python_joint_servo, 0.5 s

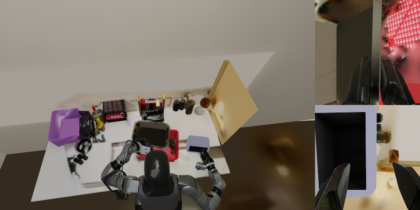R joints 18 -35 -36 9 -52 -55 -6, 217 -308 116, 95 26 -19, 20 -3 98, 53. L joints -34 58 -16 -41 0 27 -61, 258 51 160, 35 -69 -63, -78 16 -60, 9. Camera -113 28 1227, 54 -3 -84, -3 -100 2
right.servo_j([0.306, -0.608, -0.625, 0.159, -0.914, -0.954, -0.112])
right.gripper.move(0.053)
left.servo_j([-0.596, 1.006, -0.274, -0.708, 0.008, 0.466, -1.062])
left.gripper.move(0.009)

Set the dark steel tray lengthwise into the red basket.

left.servo_j([-0.746, 0.948, -0.440, -0.765, 0.081, 0.633, -1.074])
left.gripper.move(0.000)
